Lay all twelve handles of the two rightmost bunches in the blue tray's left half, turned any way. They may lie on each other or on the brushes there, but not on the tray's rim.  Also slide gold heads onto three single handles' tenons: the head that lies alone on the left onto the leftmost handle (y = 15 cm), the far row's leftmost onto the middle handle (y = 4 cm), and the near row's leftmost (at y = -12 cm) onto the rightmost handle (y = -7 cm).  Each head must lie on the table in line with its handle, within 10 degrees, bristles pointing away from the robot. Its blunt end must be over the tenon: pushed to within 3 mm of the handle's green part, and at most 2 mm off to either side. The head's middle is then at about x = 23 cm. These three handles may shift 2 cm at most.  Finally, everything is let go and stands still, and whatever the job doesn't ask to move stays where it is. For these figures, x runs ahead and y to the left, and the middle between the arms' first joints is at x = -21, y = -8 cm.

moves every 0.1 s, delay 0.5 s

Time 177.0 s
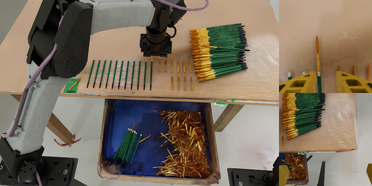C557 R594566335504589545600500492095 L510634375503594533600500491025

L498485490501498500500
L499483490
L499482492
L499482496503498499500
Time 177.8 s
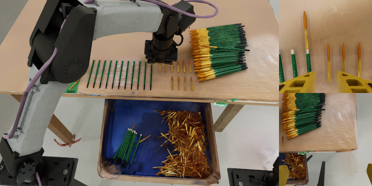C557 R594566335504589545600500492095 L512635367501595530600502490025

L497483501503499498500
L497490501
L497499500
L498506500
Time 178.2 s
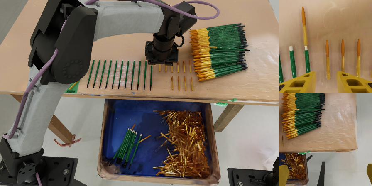C557 R594566335504589545600500492095 L512634366500596529600503491025

L499507499
L500505500
L500505500
L500504500
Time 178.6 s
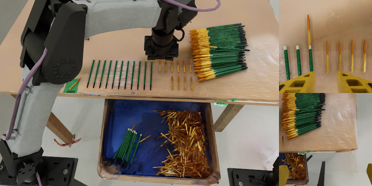C557 R594566335504589545600500492095 L512628366503594533600500491025

L501504500
L501504500
L501503501
L501503501
L501503501
L501503501
L501503501
L501503500
L501502500
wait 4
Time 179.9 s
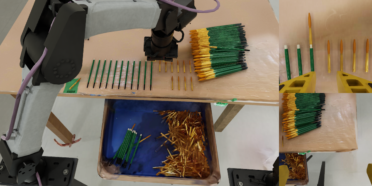C557 R594566335504589545600500492095 L512629366502595532600501492025

L501507500500500500495
L502514499501500500495
L502519499500499500494
L501520497500499501494
L501518496500500501495
L500515496
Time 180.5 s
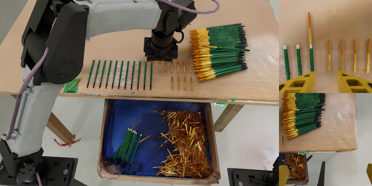C557 R594566335504589545600500492095 L512630366502595532600501492025

L500513496
L500512497
L499513497
L499513497
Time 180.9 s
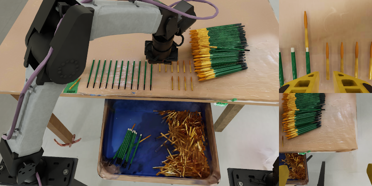C557 R594566335504589545600500492095 L512634366502594533600501492016

L499510496
L498507496
L498505496
L498504496
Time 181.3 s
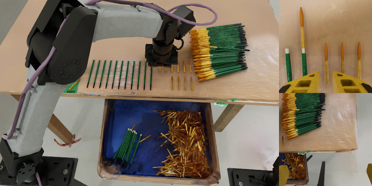C557 R594566335504589545600500492095 L513637366503594533600500492015

L498504496
L498504496
L498504496
L499502497
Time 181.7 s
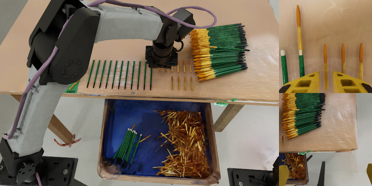C557 R594566335504589545600500492095 L513639366503594533600500492015

L499501498
hold
hold
hold
hold
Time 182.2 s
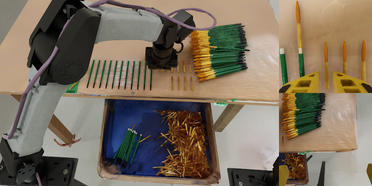C557 R594566335504589545600500492095 L513640365502594533600501492015

L500499501500500500495
L500499501500500500495
L500499501500500500495
L500499501500500500495
L500499500500500500495
L500499500500500500495
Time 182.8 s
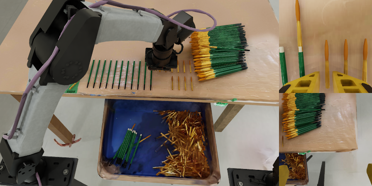C557 R594566335504589545600500492095 L512640365501594533600501492014

hold
hold
L500499500500500500507
L504478504503500496500
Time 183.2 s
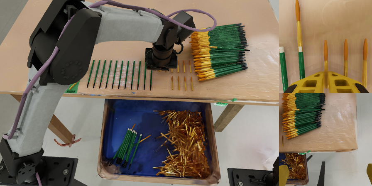C557 R594566335504589545600500492095 L512640365501594533600501492005

L508457508507500493500
L498449512507500493500
L488443517507500493500
L475451521506500494500
L462467523504500496500
L454484521
L466492514501502498500
L472490513502504496500
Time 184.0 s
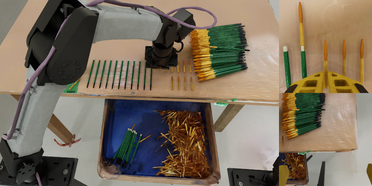C557 R594566335504589545600500492095 L512636366503594534600500492004

L474485515503505495500
L469482518503505494500
L473481519504503494500
L473486519503503496500
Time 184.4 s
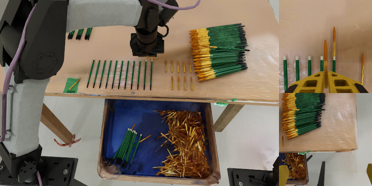C557 R594566335504589545600500492095 L500629372502593537600499495004

L475492517501504498500
L475495516500505499500
L474496515500504500500
L483496510500504500500
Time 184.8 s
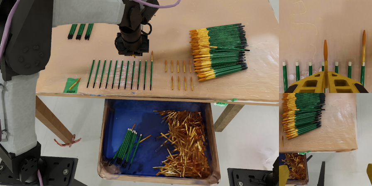C557 R594566335504589545600500492095 L489630375502594535600500495004

L496502505500504499500
L505507502500504498500
L507511501500503498500
L507512501500503498500
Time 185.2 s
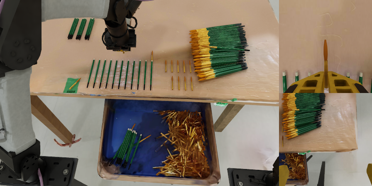C557 R594566335504589545600500492095 L479630381501594535600500495004

L507514500499503498500
L507513500500502498500
L508512500500502498500
L508510500500502498500
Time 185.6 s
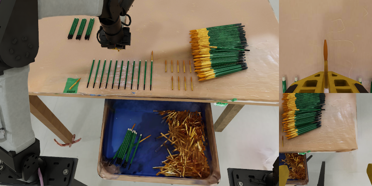C557 R594566335504589545600500492095 L476630383501594535600501495004

L509510500500502498500
L509509499
L508508499
L506506499
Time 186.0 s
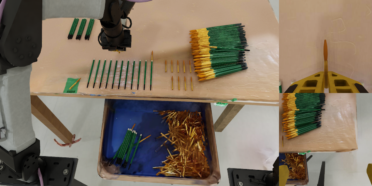C557 R594566335504589545600500492095 L476633383501594535600501494004

L505505499
L504505500
L504505499
L504505499
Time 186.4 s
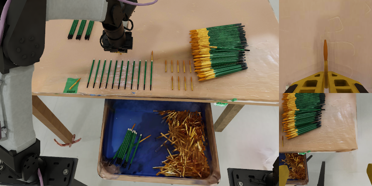C557 R594566335504589545600500492095 L477635383501594535600501493004

L503504499
L503503499
L503501500
hold
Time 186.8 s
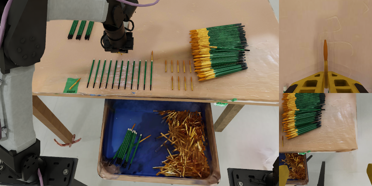C557 R594566335504589545600500492095 L478636383501594535600501493004

hold
hold
hold
hold
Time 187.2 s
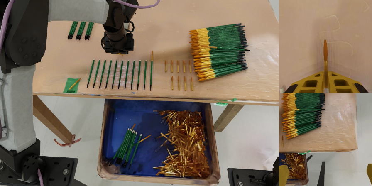C557 R594566335504589545600500492095 L478637383502594535600500493004

L500502498
L500505497
L500506495499500501500
L500505494
L500503494498500501500
L498503493497500501500
L498502493497500502500
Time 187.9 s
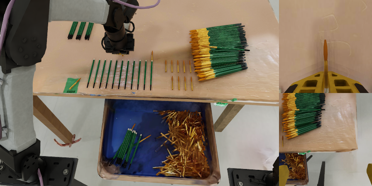C557 R594566335504589545600500492095 L479637383503594535600500493004

L497502492497500502500
L497502492497500502500
L497502493497500502500
L496502494497500502500
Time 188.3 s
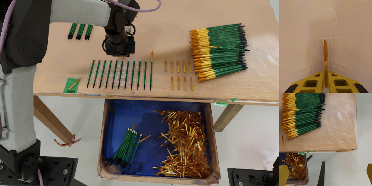C557 R594566335504589545600500492095 L479639381503594534600500492004

L496502495498500502500
L497501495
L497501496
L497501496
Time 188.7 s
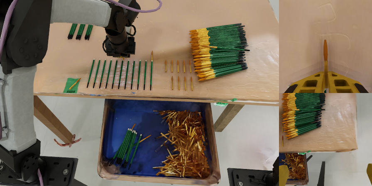C557 R594566335504589545600500492095 L480639380502595533600500492004

L497501497
L498500498
hold
hold
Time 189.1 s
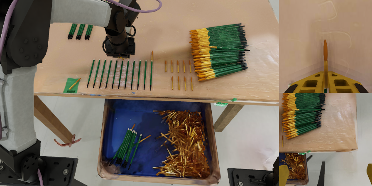C557 R594566335504589545600500492095 L479639380502595532600501492004

L500498501
L500498501
L500498501
L500498501
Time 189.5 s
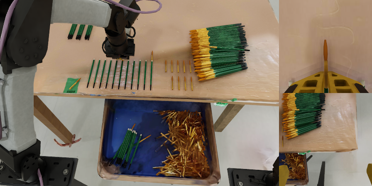C557 R594566335504589545600500492095 L479640378501595530600501492004

L500498501
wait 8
L500499501500500499514
L500499501500500499510
L500499501500500500505
hold
hold
hold
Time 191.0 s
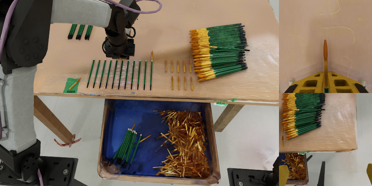C557 R594566335504589545600500492095 L479640378500595530600502492006

hold
L502479504505500497500
L503459507509500494500
L492456498507504495500
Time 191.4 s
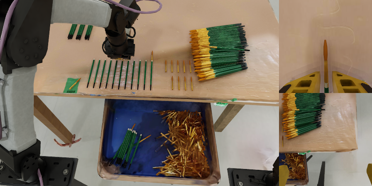C557 R594566335504589545600500492095 L479640378500595530600502492014

L480459487504508498500
L472474477499511501500
L465490473495512503500
L463499471494514503500
L464500470494515503500
L465500471497517501504
L467500473499518499500
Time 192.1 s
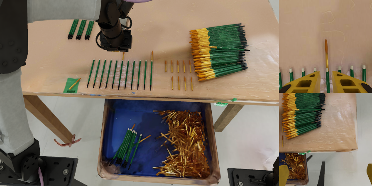C557 R594566335504589545600500492095 L477627377505593537599499489014

L468502473501518498500
L470503477502518498500
L472503479503519497500
L474503482503518497500
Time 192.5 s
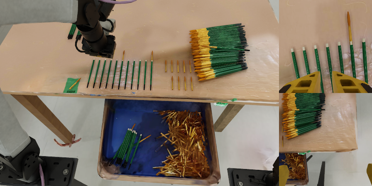C557 R594566335504589545600500492095 L464626368505595531598501479015

L483501488503515497500
L488501490503514497508
L491501492503513497508
L489502490503512497500
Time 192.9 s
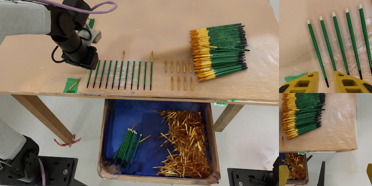C557 R594566335504589545600500492095 L451628358508596527594501467018

L490501492503510497500
L493500494503509497500
L496500496503508497500
L497500496502507497500
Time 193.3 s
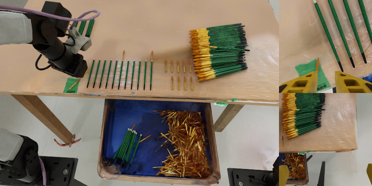C557 R594566335504589545600500492095 L444628353512596526590501456023

L497501496502507497500
L496501495502506497500
L496501495502506498500
L499500497502505497500
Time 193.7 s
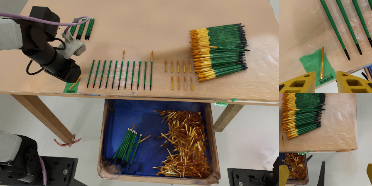C557 R594566335504589545600500492095 L439629350514596526587500451025

L502499499502504497500
L503500499501503497500
L503500499501503497500
L503500499501502497500
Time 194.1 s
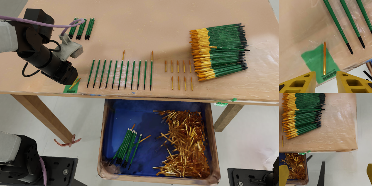C557 R594566335504589545600500492095 L437630349516595525585500447025

L503500499501502497500
L502500500
hold
L501499502
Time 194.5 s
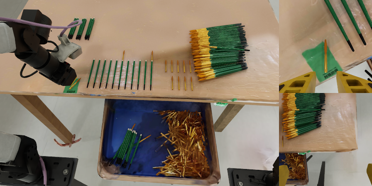C557 R594566335504589545600500492095 L436629348516595526584500445025

hold
hold
hold
hold
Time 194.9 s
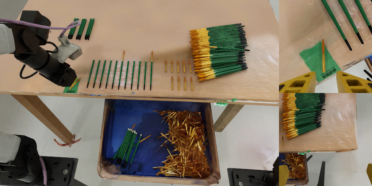C557 R594566335504589545600500492095 L437630348518595525583499444025

hold
L498508500500500501495
L497515500500500501495
L496519500500500501494
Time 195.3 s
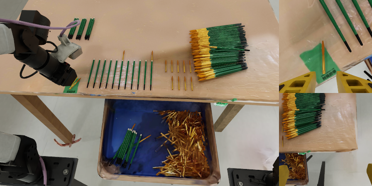C557 R594566335504589545600500492095 L437629348519595526583498444025

L496519502500499501494
L497517503500500501495
L498514503
L498513503
L499513502
L499514501
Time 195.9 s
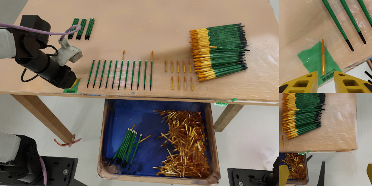C557 R594566335504589545600500492095 L436633347519594527583499444018

L499513501
L499510501
L499508501
L499506500
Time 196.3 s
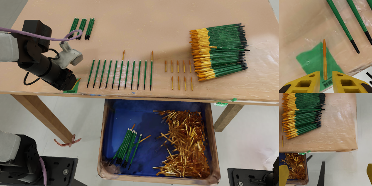C557 R594566335504589545600500492095 L436636348519594528583500444015

L499506499
L499506498
L499506498497499501500
L499505498
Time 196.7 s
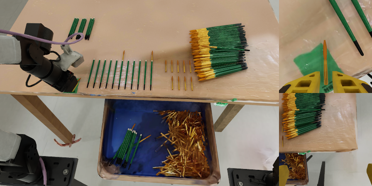C557 R594566335504589545600500492095 L436638348519594528583500444015

L499503499
hold
hold
hold
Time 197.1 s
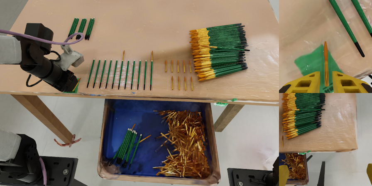C557 R594566335504589545600500492095 L436638348519594528583500444015

hold
hold
hold
hold
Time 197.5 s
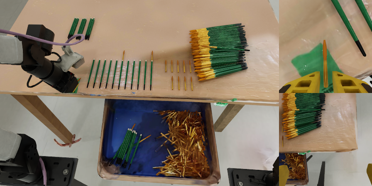C557 R594566335504589545600500492095 L436639348519595526583499444015

L501499500500500499495
L501499500500500499495
L501499500500501499495
L501499500500501499495
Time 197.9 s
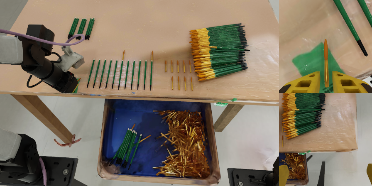C557 R594566335504589545600500492095 L436640348518595526583500444015

L501499501500500499495
L501499501500500499495
hold
hold
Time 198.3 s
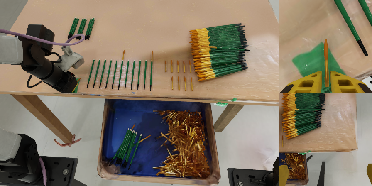C557 R594566335504589545600500492095 L435640348518595526583500444009

L500499501501500500507
L501479510509500499500
L502459518517500498500
L506451528517500498500
L509452534512500498500
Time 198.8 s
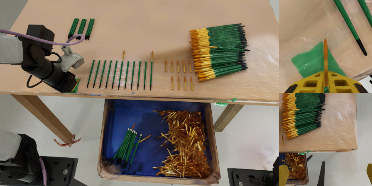C557 R594566335504589545600500492095 L436640348518595526583499444004

L514472539505500499500
L516492537
L518505533
L517506534
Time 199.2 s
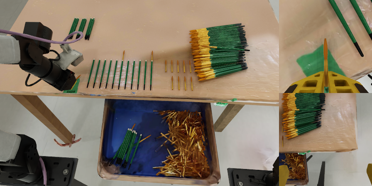C557 R594566335504589545600500492095 L436634350519593532583502444004

L517502538
L516499539
L511501529500491501500
L506502519498483501500
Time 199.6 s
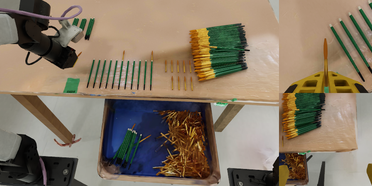C557 R594566335504589545600500492095 L440625364521589540583505444004

L503503512496478501500
L502504510495475501500
L501505511494473500500
L500506510494472500500
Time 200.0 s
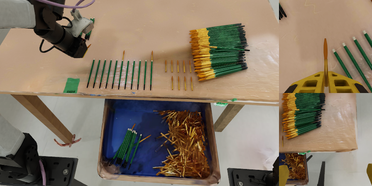C557 R594566335504589545600500492095 L445626376522590538583503444004

L500507509494472501500
L500507508494472501500
L501512505496480502500
L501515503498487502500
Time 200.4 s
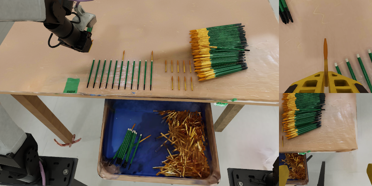C557 R594566335504589545600500492095 L448627380516591538592501460004

L500517500499492503500
L501514501500496503500
L502512502501497503500
L503512501501498503500
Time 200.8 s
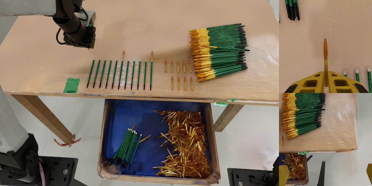C557 R594566335504589545600500492095 L449628384508593535599497483004

L503513501501499503500
L502512500501499503500
L502512500501499503500
L503512499501499503500
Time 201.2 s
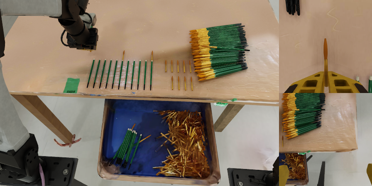C557 R594566335504589545600500492095 L450632384506594533600497491004

L502512498501499503500
L501511497500499503500
L499510497500499503500
L498509498500499503500
